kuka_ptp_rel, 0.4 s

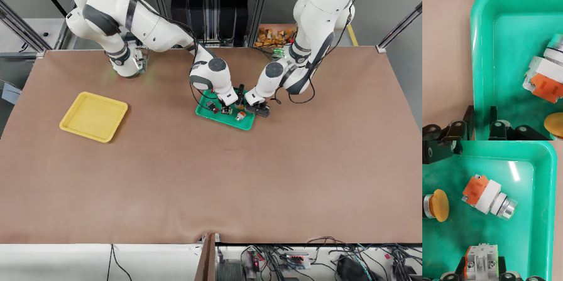R joints 41 43 21 -99 -22 150 -1, 326 104 47, 4 19 -98, 97 -24 -1, 30. L joints -23 15 -14 -151 14 166 -29, 327 262 27, 0 -1 -100, -35 -94 1, 16. Camera 828 26 939, -34 -2 -94, 0 100 -2

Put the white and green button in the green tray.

R: PTP_REL {A1 0.63, A2 1.27, A3 -0.78, A4 0.41, A5 -0.24, A6 0.98, A7 0.13}
R: GRIP(0.1)
L: GRIP(0.4)
